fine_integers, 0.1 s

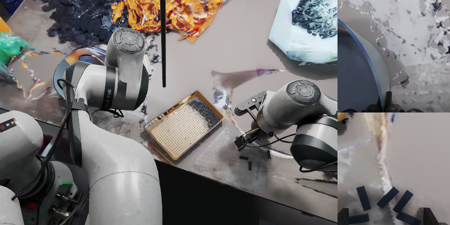R 326 -211 12, -2 4 -100, 68 -73 -5, 89. L 343 292 97, 8 33 -94, -23 -91 -34, 5. Camera 0 3 851, 38 10 -92, 27 -96 1
32557,-21054,1202,-28755,-11406,93,8920,34325,29170,9656,-27756,3374,-546,506

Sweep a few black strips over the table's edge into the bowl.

32687,-20471,706,-28563,-11525,-75,8920,33547,29306,11938,-27700,3409,-519,15
